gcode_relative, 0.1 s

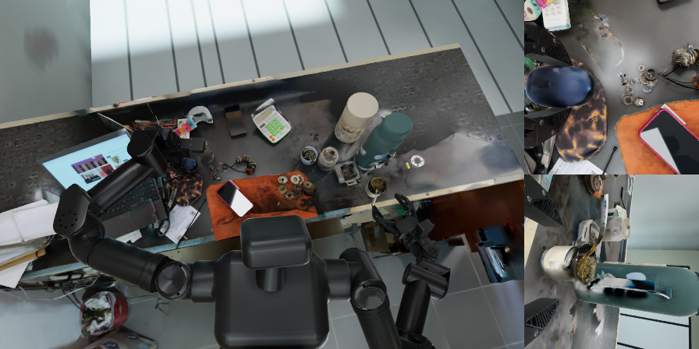R 293 -442 52, 88 40 -26, 42 -91 1, 95. L 428 321 75, -1 -8 -100, -100 6 0, 60. Camera 8 15 1186, 32 0 -95, -1 -100 -1

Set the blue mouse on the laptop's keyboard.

T1 G91 G1 X0.0 Y0.0 Z0.0 A0.0 B0.0 C0.0 S94.8
T2 G91 G1 X0.3 Y-0.2 Z-0.6 A0.0 B0.0 C0.0 S18.8
